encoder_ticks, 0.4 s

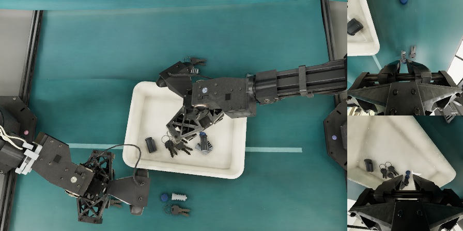R joints -3 22 10 1 59 52, 26 -50 40, 0 -2 -100, 56 -83 2, 32. L joints -24 7 35 0 49 -17, -129 177 31, 0 2 -100, -99 12 0, 15. Camera -179 -3 797, 29 2 -96, 2 -100 -2
2010,2301,2161,2058,2718,2635,32,1780,2132,2445,2048,2601,1854,15

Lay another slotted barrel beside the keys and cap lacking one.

2013,2327,2182,2058,2671,2614,33,1780,2147,2456,2045,2574,1865,8
